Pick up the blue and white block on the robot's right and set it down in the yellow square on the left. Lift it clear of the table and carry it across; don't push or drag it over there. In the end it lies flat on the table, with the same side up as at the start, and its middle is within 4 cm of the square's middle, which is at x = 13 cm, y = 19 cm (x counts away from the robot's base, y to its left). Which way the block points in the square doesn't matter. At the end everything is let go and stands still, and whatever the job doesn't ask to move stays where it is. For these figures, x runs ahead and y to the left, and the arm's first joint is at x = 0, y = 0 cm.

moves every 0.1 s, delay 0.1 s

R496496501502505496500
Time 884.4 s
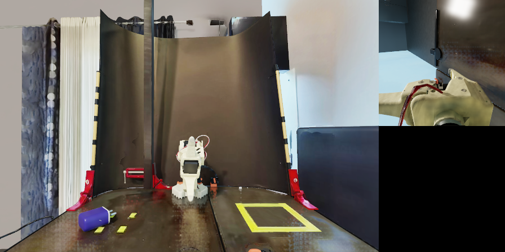C499 R500535345500559420497580559115

R491494503506512492500
R484488503510522485489
R478484504514530480489
R474483501514534479485
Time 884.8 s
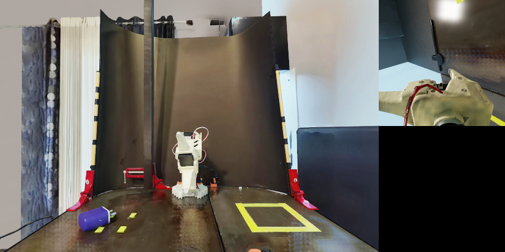C499 R496530346493566425523574563109

R473485498513537478491
R471489495512539478487
R469492493512539479490
R466498494511540480486
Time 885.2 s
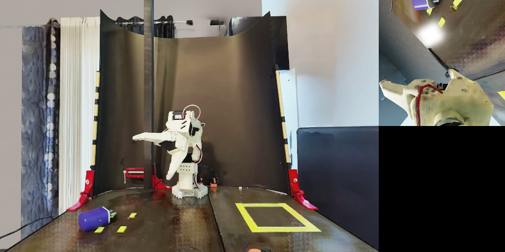C499 R486524344483580442569552550095

R465503494510541481491
R464510497510542481487
R462514499510543483490
R463519503510542484486
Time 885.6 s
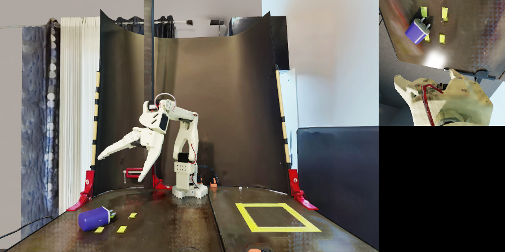C499 R469525341480593469598519496077

R465523506509541485491
R471524510508536487490
R476523512507532490493
R484517511505523493494
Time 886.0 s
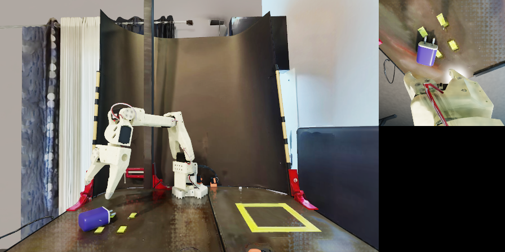C499 R455534343488598488583503445063

R491512509504514495500
R496507506503508496500
R499504505502504498500
R500502504
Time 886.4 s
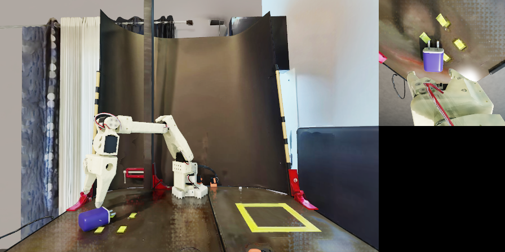C499 R452538345491599493573501432059

R501503504502502498500
R500502504502502498500
R500501504502502498500
R500501503
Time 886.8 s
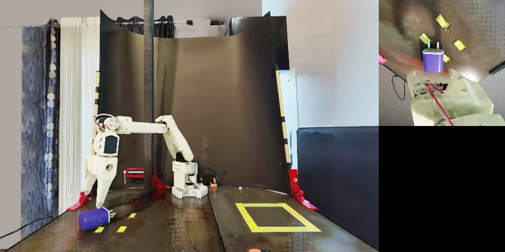C499 R452538345492599493573501432059

R500501503
R500502504502502498500
R500502504
R501503503
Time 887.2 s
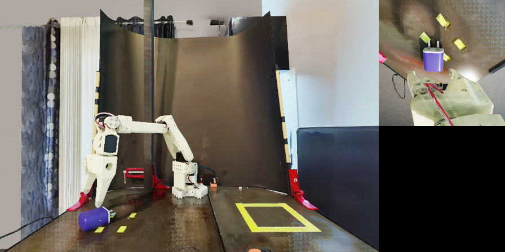C499 R452538345491599493573501432059

R501503504502502498500
R500502504
R500502504
R501511506504502496500
R502519508506503494500
R502523507506503494500
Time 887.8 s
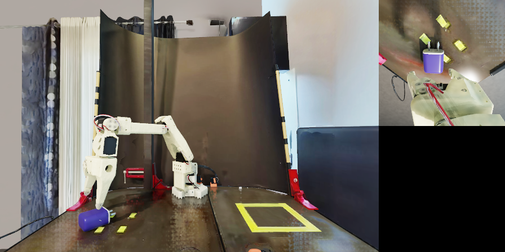C499 R452540345493600495573501432059

R501524505504502496500
R501520504503502497500
R501515505502502498500
R499509505501503499469
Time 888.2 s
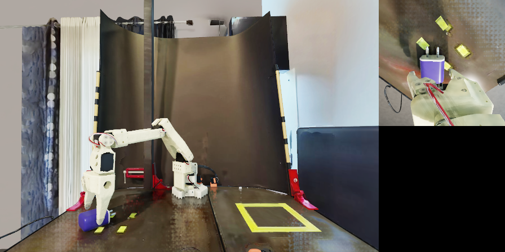C499 R452547345496600498573501431059

R499505507502504498469
R499503506502503498463
R500502505502502498469
R500492505502502498460
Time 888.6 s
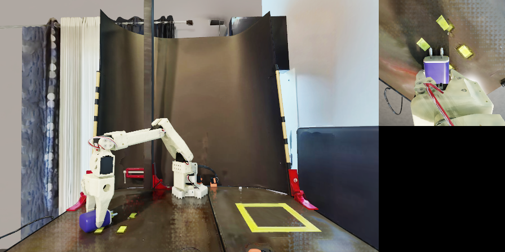C499 R452548346496600498572501431043

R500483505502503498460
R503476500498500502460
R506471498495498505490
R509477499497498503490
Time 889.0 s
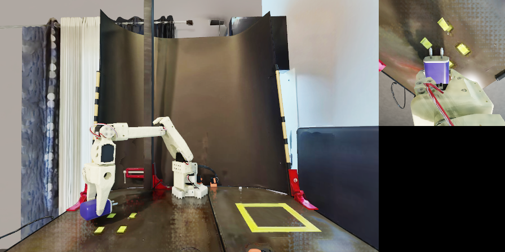C499 R452541346494600496572501430043

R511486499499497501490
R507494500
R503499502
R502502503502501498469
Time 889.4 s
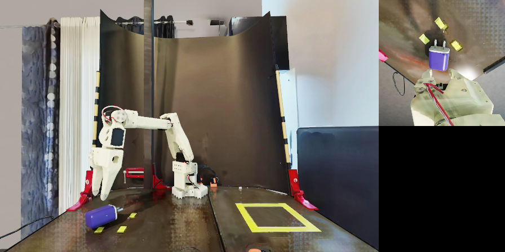C499 R454535345490599491574501433021

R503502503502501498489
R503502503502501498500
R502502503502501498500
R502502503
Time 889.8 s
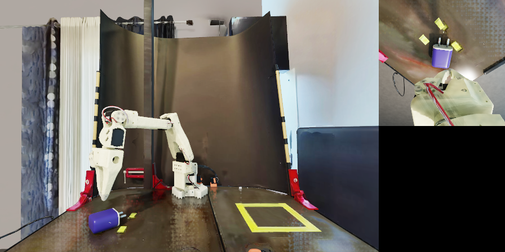C499 R454535345490599491575501433000

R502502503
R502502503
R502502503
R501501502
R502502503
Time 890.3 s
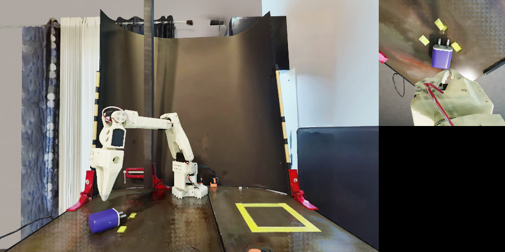C499 R454535345490599491575501433000

R502502503
R501501502
R501501502
R501502502
R507509498503508496540
R512516494504515494540
R508512497504509495540
R502504501502502498530
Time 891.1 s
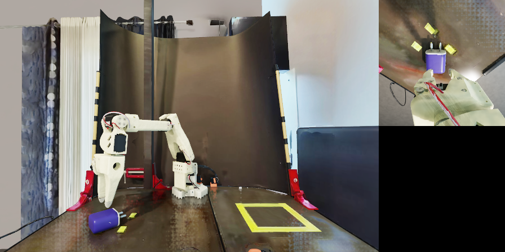C499 R457538344494600495567500426035

R500501501501501499517
R501502503502501499508
R501510502503501497500
R501518502506501495500
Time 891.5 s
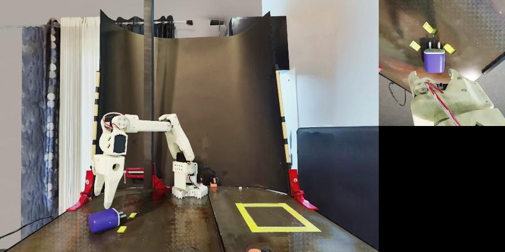C499 R457538343494600495566500425058

R501523503505501496500
R500522502
R502519504502501498500
R502515504503502498500
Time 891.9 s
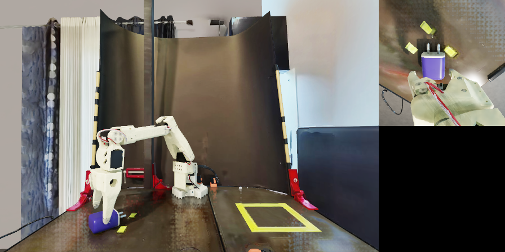C499 R457546343496600497566500425058

R501509504502502498470
R500506506502502498470
R500502505502502499463
R501502505502502498470
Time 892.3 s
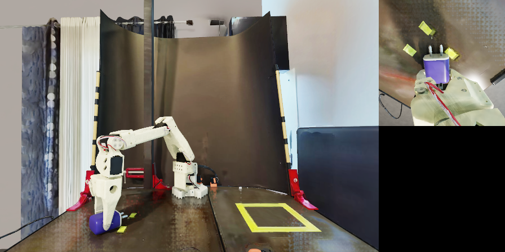C499 R457548343496600497566500425042

R501493505502502498460
R502484504502502498460
R504475501499500501460
R506469497496498504490
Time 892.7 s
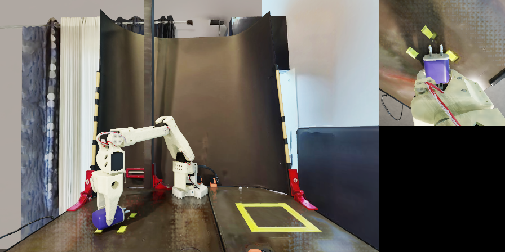C499 R458544344498600499566501425042

R508477499497498503490
R510485498498497502490
R506493501
R503499503
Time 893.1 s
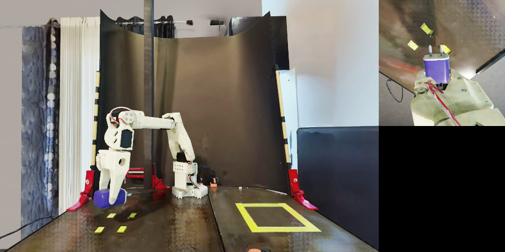C499 R460535342492599492570500428042

R502501503
R501500503
R501500503
R501500503
R501500503
R501500503
R501500503
R501500503
R501500503
R501500503
R501500503
R508500499502498499490
R515499496502494498490
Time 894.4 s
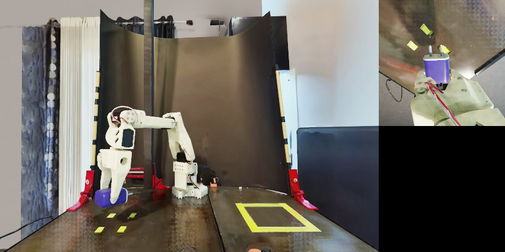C499 R460535342492599492570500428042

R531499490503486498490
R543498487503480498490
R552497489503476499490
R555498492503474499490
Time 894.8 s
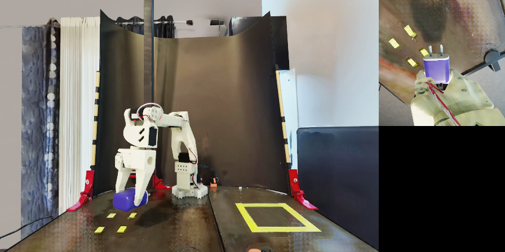C499 R475534336495600492586500449042

R557499496503473499490
R556498501502473500490
R555499506502473500490
R554500508502473500490
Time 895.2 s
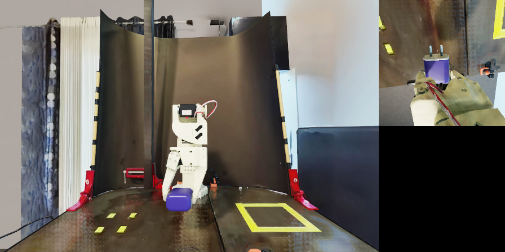C499 R500533334499600492599500489042

R553501513501474500490
R552501516501474500490
R550501521502473500490
R550503523502473501490
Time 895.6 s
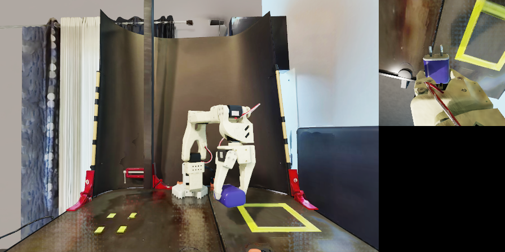C499 R524533339503600493595499530042

R547507526502474501490
R542511529504476503490
R534518527504480504490
R527523526503483504490
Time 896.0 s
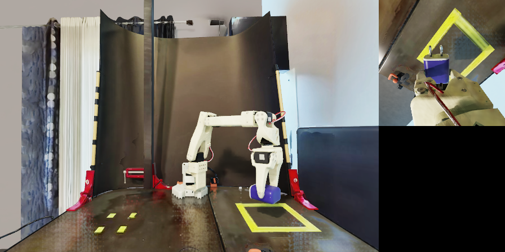C499 R544537351503600497576500564042

R517525518502489503490
R510525512501493502490
R502522507501498502490
R498518503
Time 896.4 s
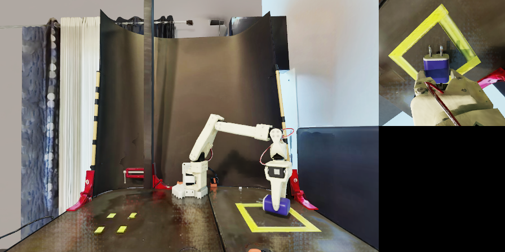C499 R552546357502600499565500576042

R497510500501501502514
R496506502502501503506
R497504503502501503515
R498501503501500502510
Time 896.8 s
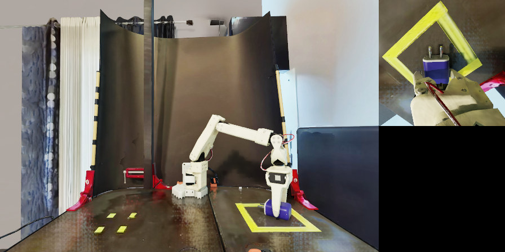C499 R552548357503600498564499576050

R498496504501500502507
R499490504501499501500
R500480503500499500500
R501472502499500498500
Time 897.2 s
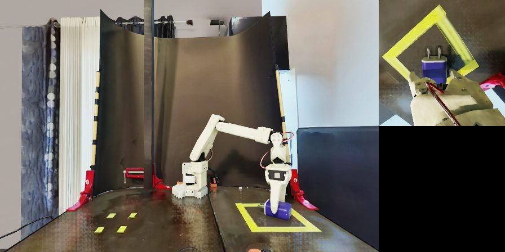C499 R552546359502600499563500578058

R500475501499500498500
R500480501499500498500
R499490501
R498498501
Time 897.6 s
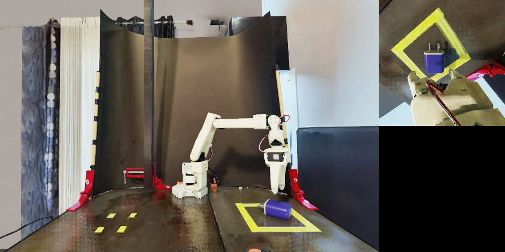C499 R553537359506600497562499578058

R498500501
R498500501
R498500501
R498501501
R498501501
R498501501
R498500501
R498501501
hold
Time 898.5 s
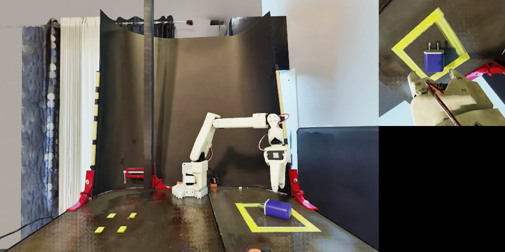C499 R553536359507600496562499579058

hold
hold
hold
hold
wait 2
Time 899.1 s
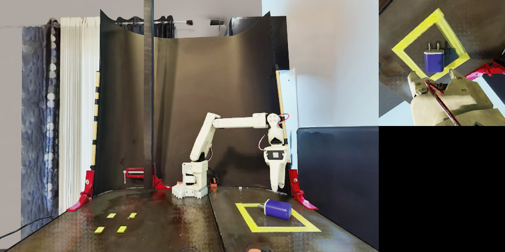C499 R553536359506600497562499578058

hold
hold
hold
hold
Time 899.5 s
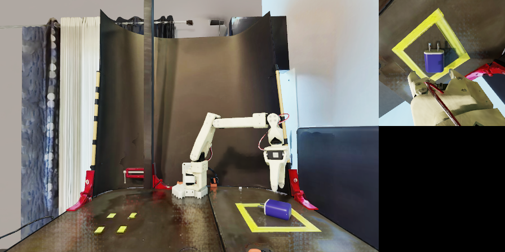C499 R553536359506600497562499578058

hold
hold
hold
hold
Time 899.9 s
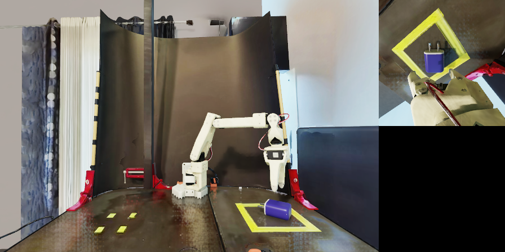C499 R553536359506600497562499578058

done
